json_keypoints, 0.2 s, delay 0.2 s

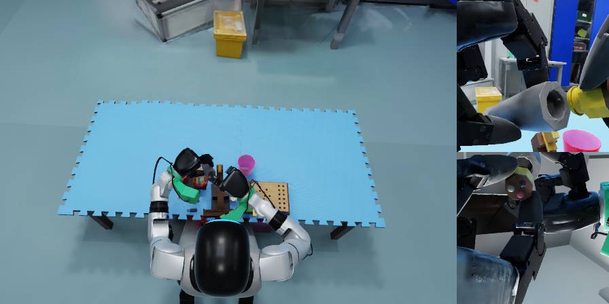R 295 32 223, 64 56 -53, -2 70 71, 21, tips 7 72 124, 3 103 118, -42 46 51. L 352 62 197, 23 -59 -77, -40 66 -63, 32, tips -6 -69 129, -7 -108 124, -46 -48 60. Camera -132 -2 1105, 52 -1 -85, 1 -100 2
{"right": {"points": [218.1, -35.2, 286.6, 295.5, 17.4, 208.7, 294.5, 46.2, 238.1], "thumb": [6.8, 72.4, 124.5], "index": [3.2, 103.0, 118.4], "middle": [-42.2, 46.0, 50.9]}, "left": {"points": [324.2, 133.3, 289.4, 341.8, 79.4, 180.5, 362.7, 45.0, 213.2], "thumb": [-5.5, -68.8, 128.5], "index": [-6.9, -107.8, 123.9], "middle": [-46.2, -48.0, 60.0]}}

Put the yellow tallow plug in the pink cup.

{"right": {"points": [223.6, -61.2, 295.7, 299.4, -5.8, 220.2, 302.0, 7.5, 235.3], "index": [3.2, 103.3, 118.5]}, "left": {"points": [324.2, 133.4, 289.5, 348.3, 68.8, 190.7, 356.4, 55.6, 203.4], "thumb": [-5.7, -68.0, 128.7], "index": [-7.2, -108.7, 124.1]}}
